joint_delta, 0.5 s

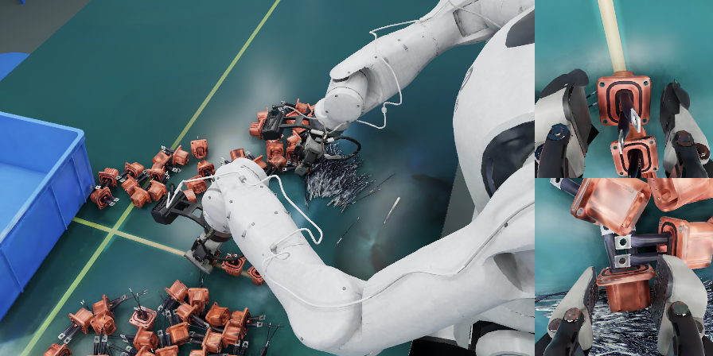R joints -33 -40 9 -99 -18 44 47, 427 -221 25, 36 1 -93, 13 -99 4, 42. L joints 36 -76 -28 -65 36 30 -59, 519 87 28, 33 -9 -94, -17 -98 3, 51. Camera 144 727 1001, 25 -65 -72, -93 -36 0

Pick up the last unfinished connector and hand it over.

R512514504475501506518482 L488518497461498515465502
